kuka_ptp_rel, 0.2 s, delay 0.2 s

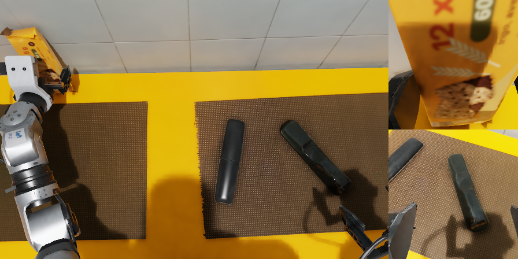R joints 21 -39 -70 -49 27 74 72, 169 -280 175, 74 30 -60, 38 -93 0, 80. L joints -46 36 18 32 -5 40 -22, 439 315 77, 88 3 -48, 4 -100 0, 72. Camera 149 0 701, 25 0 -97, 1 -100 0

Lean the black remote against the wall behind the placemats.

R: PTP_REL {A1 -0.67, A2 -1.80, A3 5.77, A4 5.29, A5 -2.04, A6 -5.00, A7 -0.61}
L: PTP_REL {A1 2.52, A2 0.52, A3 0.85, A4 -6.10, A5 -1.00, A6 3.88, A7 -0.26}
L: GRIP(79.8)
